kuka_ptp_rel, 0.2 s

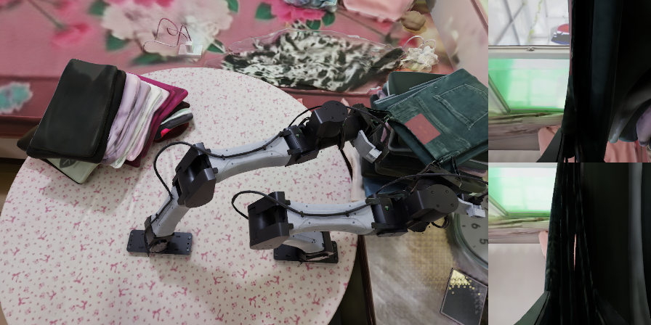R joints -84 48 41 9 -47 91, 153 -499 356, 80 -60 2, 1 -2 -100, 26. L joints -66 122 113 11 1 90, 263 -369 370, 39 -92 2, 1 -2 -100, 9. Camera -190 -39 944, 47 2 -88, 5 -100 1

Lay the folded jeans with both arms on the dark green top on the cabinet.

R: PTP_REL {A1 -0.23, A2 -0.25, A3 -0.31, A4 0.92, A5 0.73, A6 -0.05}
R: GRIP(0.0)
L: PTP_REL {A1 -0.02, A2 0.07, A3 -0.04, A4 0.00, A5 -0.82, A6 0.17}
L: GRIP(0.0)
